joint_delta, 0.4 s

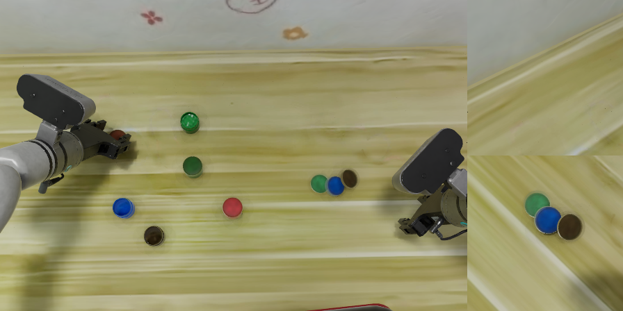R joints 9 103 -87 -124 -138 -121 165, 215 -273 81, 7 6 -100, 64 -77 0, 46. L joints -19 -103 88 92 135 79 -160, 408 214 71, 40 -29 -87, -59 -81 0, 46. Camera 157 32 863, 23 -3 -97, -11 -99 0

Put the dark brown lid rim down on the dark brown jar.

R588474409612534599357501 L500500500501500500500501
